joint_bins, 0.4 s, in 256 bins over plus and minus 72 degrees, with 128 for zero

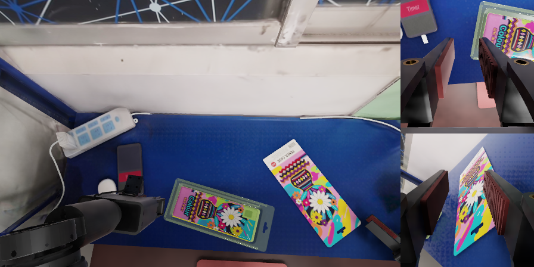R joints -135 91 102 -112 134 43 -66, 389 -255 63, 71 70 -13, 34 -50 -80, 36. L joints 30 76 -71 -108 -55 135 -71, 420 289 186, 13 -1 -99, -8 -100 0, 26. Camera 398 144 771, 30 6 -95, 4 -100 -5

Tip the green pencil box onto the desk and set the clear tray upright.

128 127 128 128 129 127 132 107 127 124 131 128 122 125 124 80
